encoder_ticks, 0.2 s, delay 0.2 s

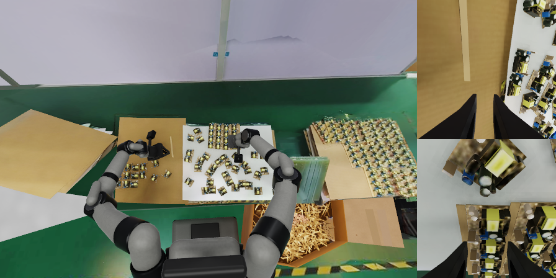R joints -62 28 -78 -59 -67 -37 -30, 525 -188 43, 26 -3 -96, 6 100 -2, 34. L joints -40 44 -47 -72 100 55 -3, 478 184 61, 20 -60 -77, 4 -78 62, 15. Camera 63 -5 1163, 40 -3 -91, -4 -100 1
1343,2367,1160,1380,1290,1625,1707,34,1590,2547,1519,1230,3183,2668,2009,15

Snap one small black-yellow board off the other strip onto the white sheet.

1343,2367,1160,1380,1290,1624,1707,36,1581,2560,1512,1215,3205,2673,2027,16
